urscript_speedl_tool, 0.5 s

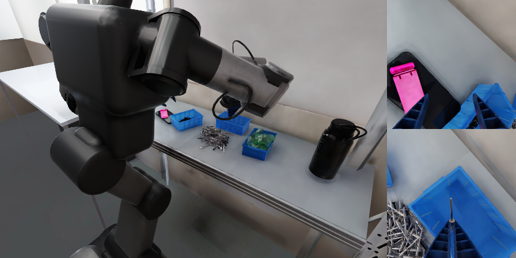R 179 469 871, -10 93 35, 96 0 28, 2. L -123 456 982, 47 79 40, 88 -47 -9, 56. Camera 544, 0 53 85, 100 0 0

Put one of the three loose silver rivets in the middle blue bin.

speedl(in_tool([-0.015, 0.018, 0.086, 0.03, -0.02, -0.11]), a=5) # right
rq_move(255) # right
speedl(in_tool([0.000, 0.000, 0.000, 0.00, 0.00, 0.00]), a=5) # left
rq_move(112) # left
